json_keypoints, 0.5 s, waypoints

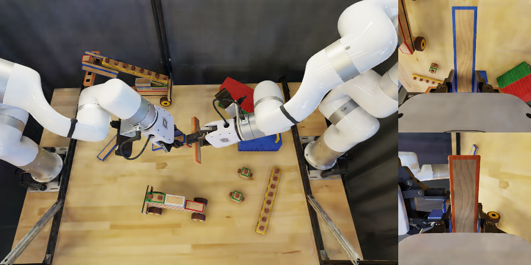R -3 -43 216, -1 90 -43, -1 -43 -90, 31. L -1 7 232, -1 -44 -90, 100 1 -2, 31. Camera -350 -63 988, 44 0 -90, -4 -100 -2
{"right": {"points": [-2.0, -150.7, 268.2, -2.8, -31.5, 239.2, -3.2, -53.7, 193.0]}, "left": {"points": [0.4, 59.6, 339.8, 24.5, 7.3, 231.5, -26.8, 7.0, 232.3]}}

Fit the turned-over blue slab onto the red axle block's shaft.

{"right": {"points": [-2.1, -149.2, 268.9, -2.7, -32.2, 235.8, -3.1, -49.1, 200.0]}, "left": {"points": [-0.3, 64.2, 333.8, 18.1, 8.7, 227.2, -21.0, 8.2, 227.9]}}
